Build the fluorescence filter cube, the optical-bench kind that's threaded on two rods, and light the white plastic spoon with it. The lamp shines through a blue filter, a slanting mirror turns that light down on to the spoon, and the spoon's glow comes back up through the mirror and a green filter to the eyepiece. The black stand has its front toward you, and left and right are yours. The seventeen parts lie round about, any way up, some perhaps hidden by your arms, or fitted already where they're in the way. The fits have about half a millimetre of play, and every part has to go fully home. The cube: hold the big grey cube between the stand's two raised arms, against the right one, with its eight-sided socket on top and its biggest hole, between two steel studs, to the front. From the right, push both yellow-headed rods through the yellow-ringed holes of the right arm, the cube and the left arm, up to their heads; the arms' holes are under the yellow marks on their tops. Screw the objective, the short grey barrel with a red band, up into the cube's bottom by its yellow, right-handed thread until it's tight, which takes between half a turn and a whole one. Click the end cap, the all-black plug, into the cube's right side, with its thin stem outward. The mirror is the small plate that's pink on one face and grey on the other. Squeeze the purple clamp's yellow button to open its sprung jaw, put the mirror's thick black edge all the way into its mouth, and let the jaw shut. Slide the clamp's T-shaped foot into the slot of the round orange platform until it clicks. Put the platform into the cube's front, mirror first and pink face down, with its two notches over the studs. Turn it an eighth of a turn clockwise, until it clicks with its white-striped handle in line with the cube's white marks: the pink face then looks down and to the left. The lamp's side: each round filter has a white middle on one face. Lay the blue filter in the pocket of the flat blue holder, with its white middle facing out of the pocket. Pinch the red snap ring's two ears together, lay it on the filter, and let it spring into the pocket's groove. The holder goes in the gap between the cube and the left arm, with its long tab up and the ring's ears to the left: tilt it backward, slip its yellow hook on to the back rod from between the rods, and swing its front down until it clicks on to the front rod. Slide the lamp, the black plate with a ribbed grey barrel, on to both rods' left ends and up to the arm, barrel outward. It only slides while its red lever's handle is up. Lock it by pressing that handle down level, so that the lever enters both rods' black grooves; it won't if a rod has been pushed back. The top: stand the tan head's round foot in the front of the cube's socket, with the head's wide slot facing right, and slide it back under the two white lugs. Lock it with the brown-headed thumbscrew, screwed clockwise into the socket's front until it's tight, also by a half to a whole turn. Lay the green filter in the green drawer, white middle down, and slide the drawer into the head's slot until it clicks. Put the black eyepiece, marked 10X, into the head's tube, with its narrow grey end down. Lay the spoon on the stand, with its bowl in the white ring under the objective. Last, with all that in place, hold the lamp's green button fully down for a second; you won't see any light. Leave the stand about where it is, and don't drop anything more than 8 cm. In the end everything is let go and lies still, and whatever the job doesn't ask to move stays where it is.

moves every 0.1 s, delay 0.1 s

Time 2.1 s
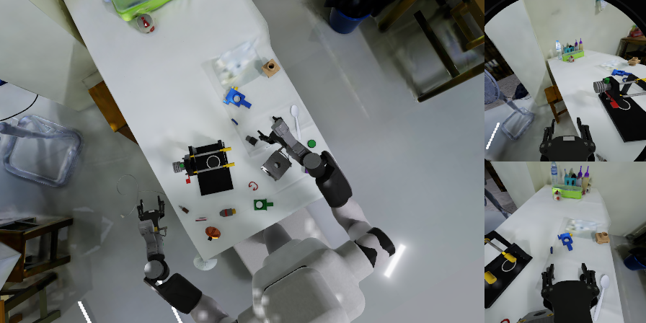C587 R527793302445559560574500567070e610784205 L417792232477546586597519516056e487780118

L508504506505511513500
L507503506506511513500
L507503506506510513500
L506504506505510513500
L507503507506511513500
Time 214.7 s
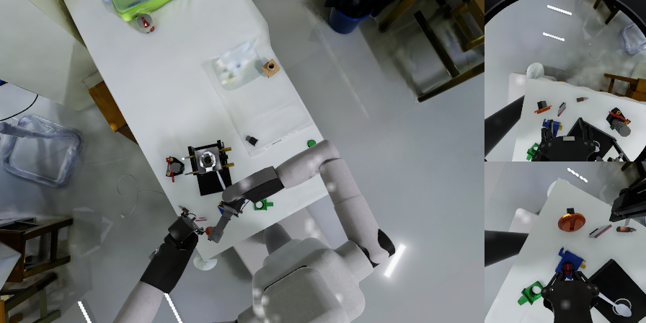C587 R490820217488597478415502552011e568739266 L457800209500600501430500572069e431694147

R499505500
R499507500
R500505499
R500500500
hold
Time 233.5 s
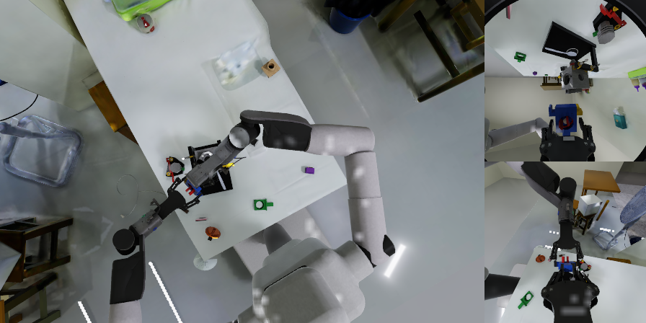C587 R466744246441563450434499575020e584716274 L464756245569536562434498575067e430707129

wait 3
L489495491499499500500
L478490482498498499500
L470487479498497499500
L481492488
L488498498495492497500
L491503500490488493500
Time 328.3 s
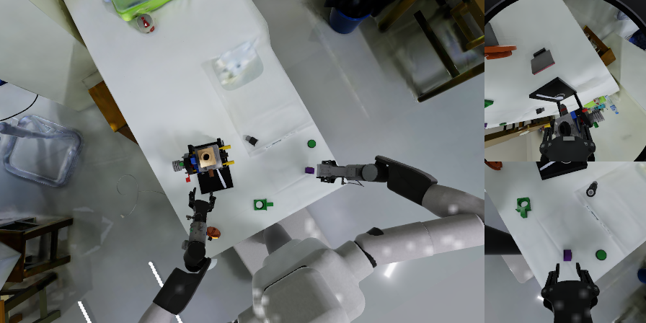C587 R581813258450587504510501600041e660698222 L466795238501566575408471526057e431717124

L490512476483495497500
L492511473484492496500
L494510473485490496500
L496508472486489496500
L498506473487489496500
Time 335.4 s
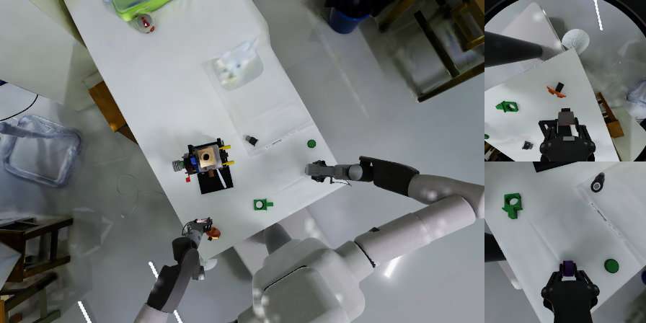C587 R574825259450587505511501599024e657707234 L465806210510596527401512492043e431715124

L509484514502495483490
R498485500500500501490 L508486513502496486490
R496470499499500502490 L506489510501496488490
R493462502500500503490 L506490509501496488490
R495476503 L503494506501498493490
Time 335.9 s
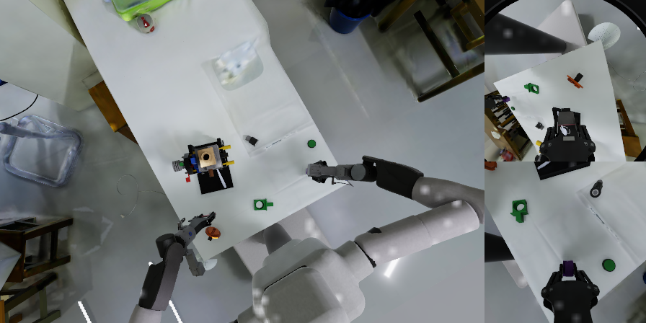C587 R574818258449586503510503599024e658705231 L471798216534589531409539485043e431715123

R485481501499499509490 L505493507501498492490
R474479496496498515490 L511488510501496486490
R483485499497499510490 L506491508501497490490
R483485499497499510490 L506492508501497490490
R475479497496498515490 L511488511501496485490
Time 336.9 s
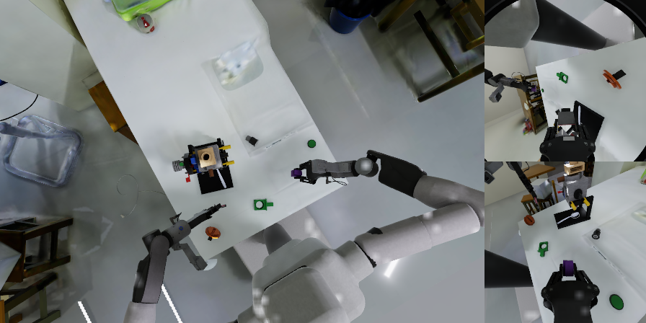C587 R555799255420559492502516599024e659705230 L480788224563567539435573478043e430716126

R474479496496499515490 L510487511501496485490
R480485496497498511490 L507492508501497489490
R482487497497498510490 L507493508501497490490
R475479496496498515490 L511488511501496485490
R481486496497498511490 L507492508501498490490
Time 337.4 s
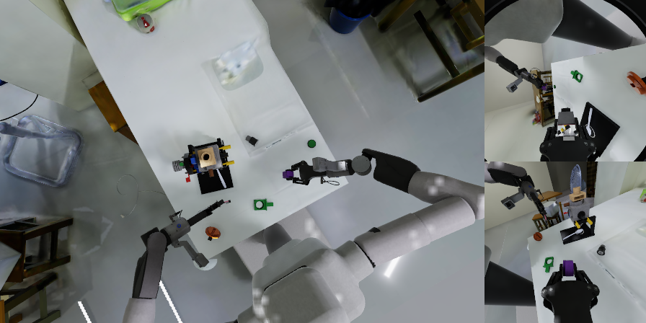C587 R545790253409540487496522598024e657709235 L484783229574551544454586477043e430718128

R481486496497498511490 L507493507501498490490
R475479496495498515490 L510487510501496485490
R481486495496498510490 L507492507500497489490
R481486495497498510490 L507493507501497490490
R475479496496498515490 L511488511501496485490
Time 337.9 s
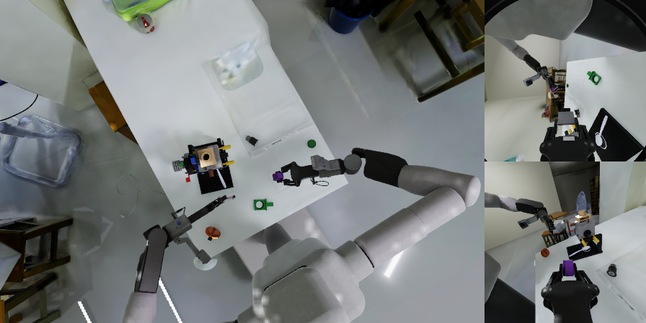C587 R535782252403519483488526596024e653715242 L488777233580534549475594477043e430721131

R481486495497498511490 L509493507500497489490
R481488494496498510490 L508493507501497490490
R476481494495498515490 L510487510502496485490
R481486494497497511490 L508492507501498489490
R483489494497497509490 L507494507500498491490
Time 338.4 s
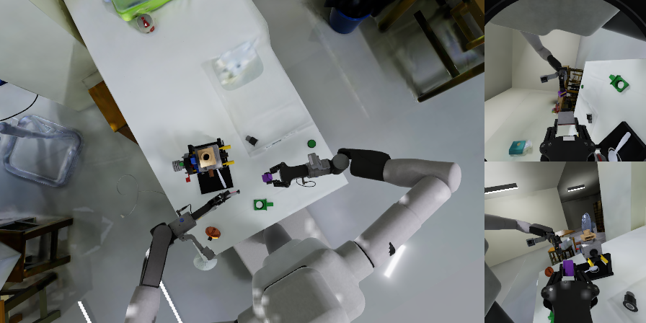C587 R524772250402494479479528594024e646722250 L493772237583514555498598478043e430724134

R481485497496499511490 L507490509501497489490
R480485494496498511490 L509492507501497489490
R489492496498498506490 L505496504500498494490
R491493497498499505490e494512502 L504496503500499495490
R490492499498500506490e493513502 L504494504501499494490
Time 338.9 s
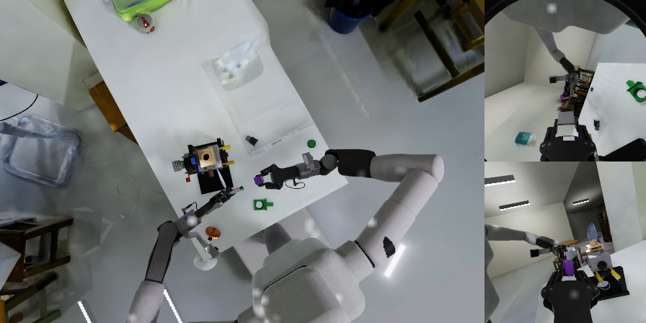C587 R517766248405479477472529592024e639729256 L496768240581501558514597479043e430727137

R490492497498499506490 L504495505501499494490
R492494497498499504490 L503497504500499495490
R493494498499499504490 L503497503500499496490
R493495499499500504490 L502497503500499497490
R493495499499500504490 L502496503501499497490
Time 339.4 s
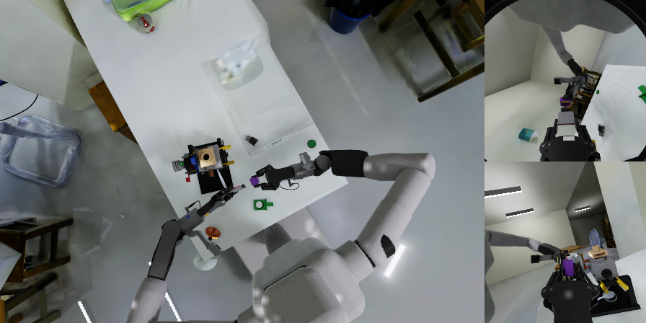C587 R513763247407470477469528591024e636733257 L498766242580493559523595480043e430729138

R494495499498499503490 L503496503501499497490
R495496499499499503490 L503498502500499497490
R496498499 L501498501
R498499499
hold
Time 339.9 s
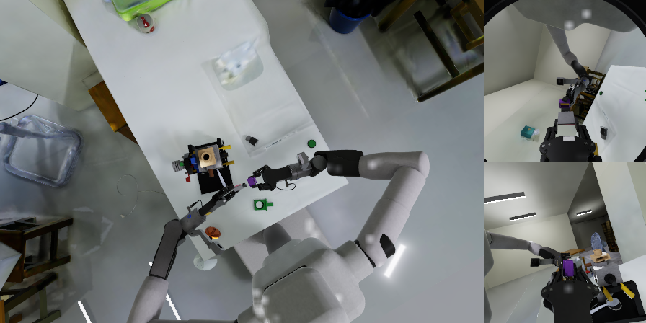C587 R511762247409466477467528590024e633735258 L498765243579490560527594480043e430730139

hold
L502497502500502503490
L504496504500503507490
L504494505500504509490
L503495504500503508490
L502496503500501504490
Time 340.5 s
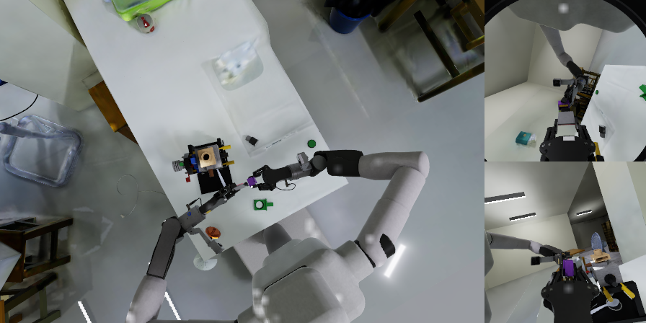C587 R511761247409466477467528590024e633735258 L500765244582498557517596478043e430728140

L503497502
L503499501
L502499501
L502499500
hold
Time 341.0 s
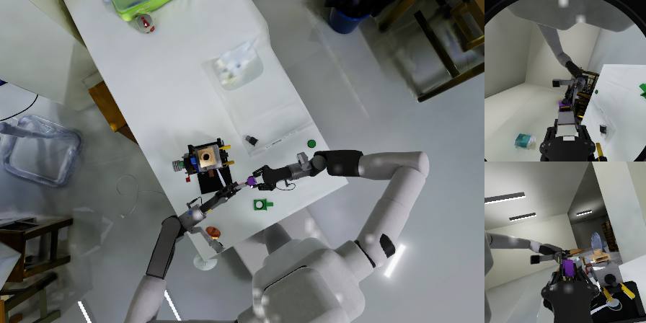C587 R511761247409466477467528590024e633735258 L501764245582500557515596478043e430727140

L502499498
L502499498
L501499499
L501498500
L501498501501501499490
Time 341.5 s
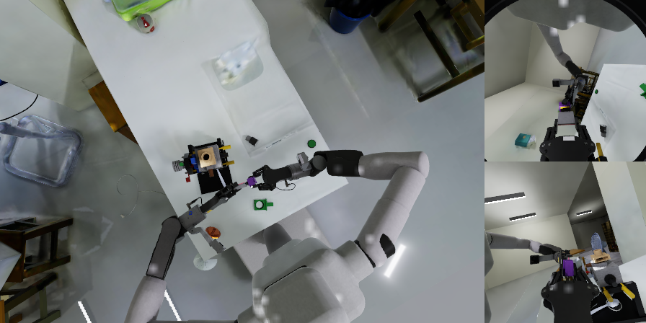C587 R511761247409466477467528590024e633735258 L501763244582500557515596478043e430727140

L501498502501500498490
L502500501501499496490
L502501501502499495490
L503502500503498494490
L504503500503498493490
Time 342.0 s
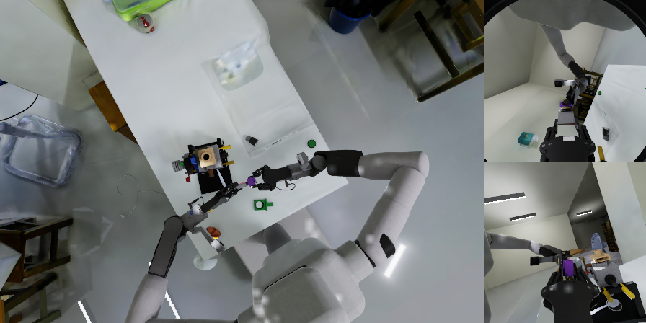C587 R511761247409466477467528590024e633735258 L501763245581494558521596481043e430729141

L505502501501499495490
L507500502
L505499502
L505499502
L506499503
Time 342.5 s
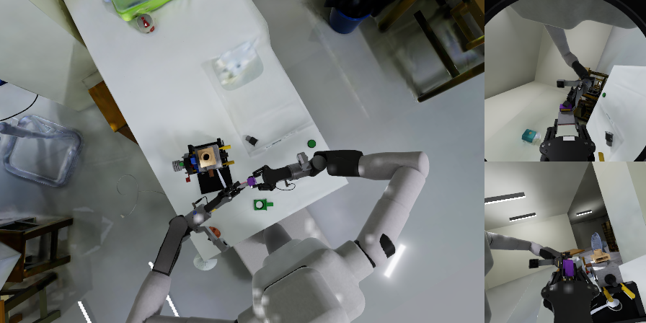C587 R511761247409466477467528590024e633735258 L503764245580488559527595483043e431732142

L507499502
R500499498 L500500500500500500490
R500499496 L500500500
R499499497
R499499497
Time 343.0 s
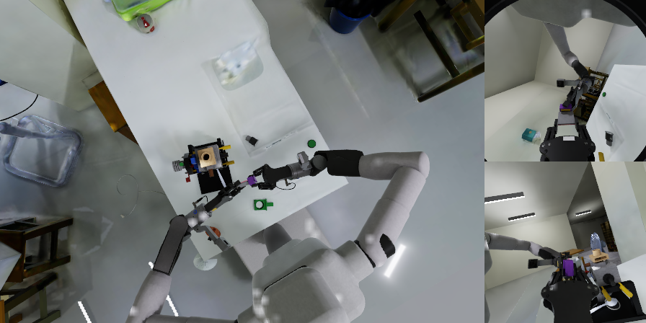C587 R511762248409466478468528590024e633735258 L503764246579489560527595483043e431732143

R500499497
R500499497
R500499497500499500514
R500499497500499500514
R500499497500499500512
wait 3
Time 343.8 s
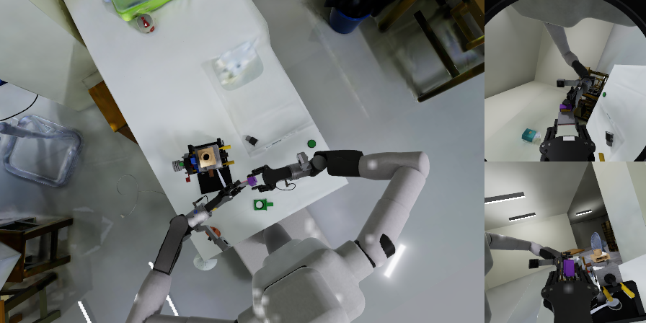C587 R511761247409466477467528590037e634735258 L504764246580489560527595483043e431732143

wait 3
R513505504
R527510508
R534516510
R521512507
R520512508502502498500
R527512510504501498500
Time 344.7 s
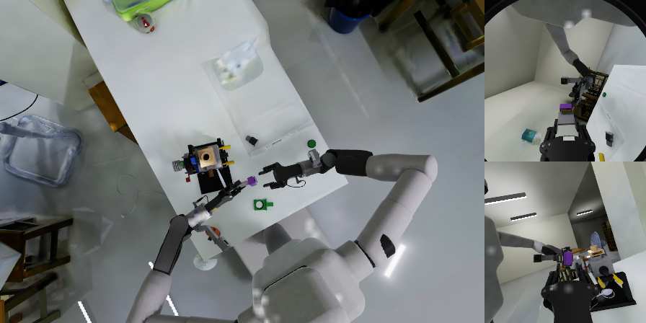C587 R522765249409466476466527590038e638733255 L504764246580489559526595483043e431732143

R526513512504501497500
R513510512509501494500
R504507512514500492500
R501502516517500492521 L506507511494495499490
R500501516517500492521e510488493 L512514522488490497490
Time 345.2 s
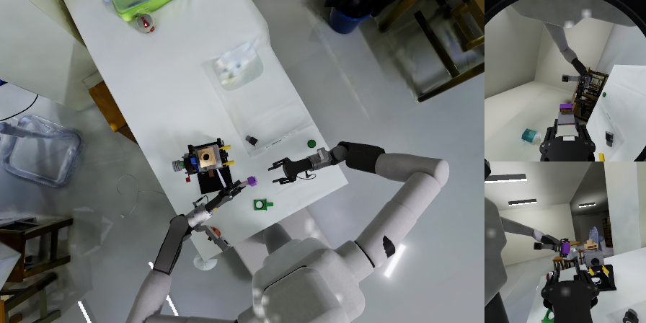C587 R530771254407480471467516593041e642728253 L504764248578489561527595482043e431732144

R500500516517501492513e510489492 L519517522486490496490
R500501515517501492500 L520518522485490497490
R501502514516500492500 L520518523485490497490
R500500515517500493500 L520516522486490496490
R500500515517500493500 L520516522486490496490
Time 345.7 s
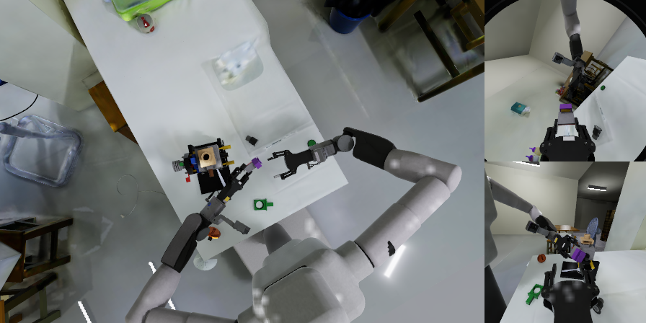C587 R530773260406504467467492594058e646722250 L510773261563504578538586465043e432735149

R499499514517500492500 L520515523486490496490
R499499514517500492500 L521515524486490496490
R499498514517500493500 L521515524487490496490e513520523
R500499515517500493500 L521514524487490496490e516521524
R500499514516500493500 L519514523487490496490
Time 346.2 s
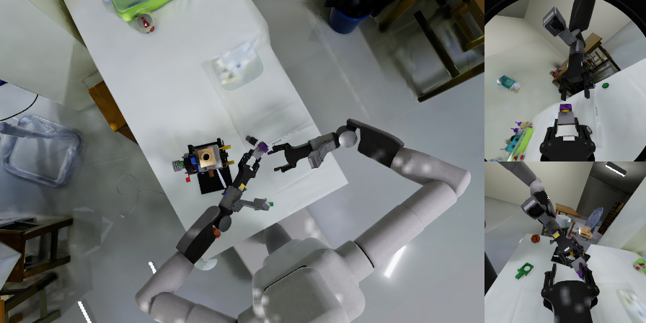C587 R530775266409529471462470588058e649718247 L517783274546523586552572454043e437742159

R499498509510500496500 L513507514492495498490
R498498508510500496500 L507501505
R499502511514500493500 L501500501
R499499513517499493500
R499498513517499493500
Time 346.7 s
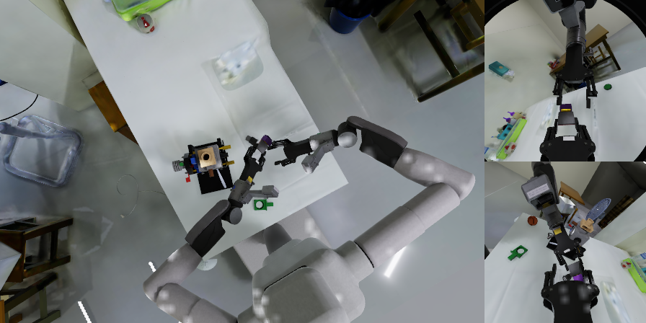C587 R531777271414547479457455578058e650716246 L521786279540530586557566451043e440746165

R499499513517499493500
R499499513517499493500
R499499512515500493500
R498498510513500495500
R498498507511499496500
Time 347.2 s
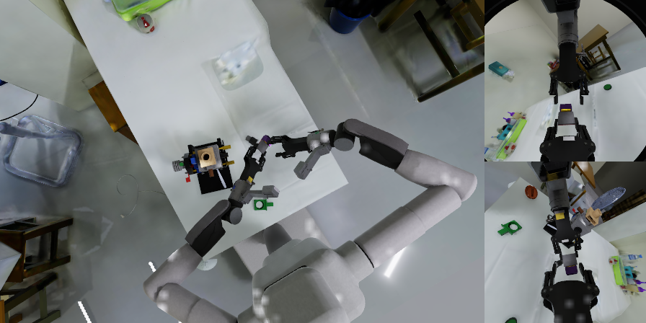C587 R531779278422563494448441562058e651715245 L521786279541530586557566450043e440746165

R499499507509499496500
R499499507509499496500
R498500506510499496500
R498499504508499497500
R498498501503500499500
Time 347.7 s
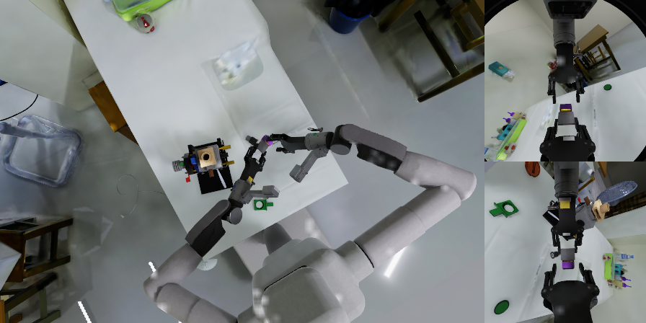C587 R532779282428569505442436551058e651715245 L521786279541530586556566450043e440746165

R498498500
R498499500
R498499500
hold
hold
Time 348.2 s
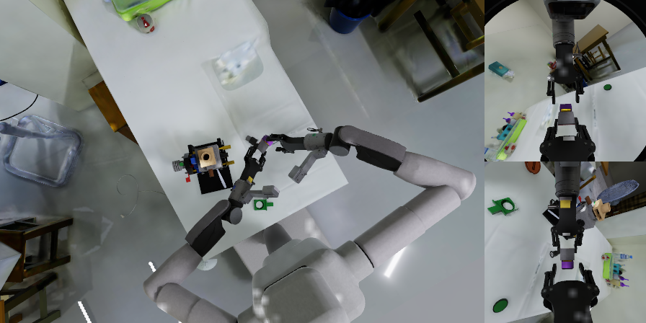C587 R531779282428569506442435550058e650715246 L521786279541530586556566450043e440746165

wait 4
R494506501
R489511501
R489514499
R491512499
R494510499
R495508499
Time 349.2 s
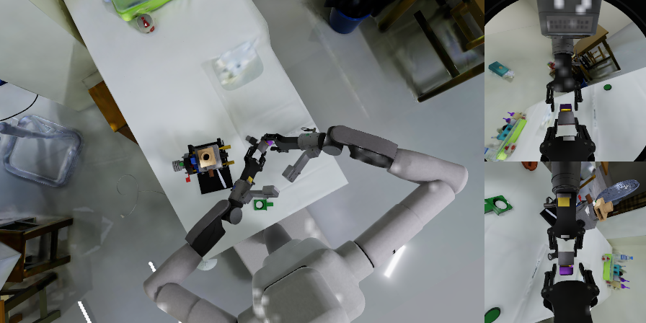C587 R526783283428569507442435549058e647718249 L521786279541530586556566450043e440746165

R495508499
R495508499
R496508499
R496508499
R497506499
